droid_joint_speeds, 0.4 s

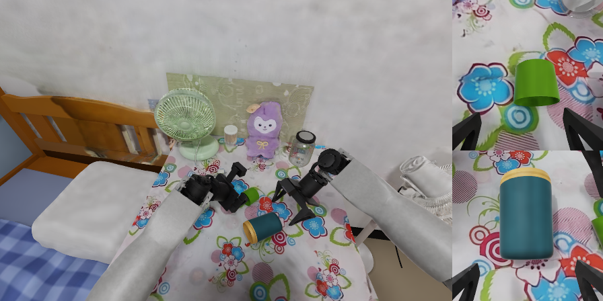R joints -36 -38 43 85 0 -5 88, 557 -122 76, -26 59 -76, 91 41 0, 89. L joints 20 23 -31 -95 5 49 34, 632 19 65, 46 -57 -68, -79 -61 -2, 76. Torso joints -380. Base. Camera 158 60 683, 75 0 -66, 0 -100 1

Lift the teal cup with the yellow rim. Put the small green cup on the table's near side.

[0.04, 0.05, 0.28, -0.03, -0.01, 0.01, -0.24, 0.02, 0.04, -0.25, -0.10, 0.32, -0.05, -0.12, -0.11, 0.16, 0.000, 0.000, 0.000, 0.000]
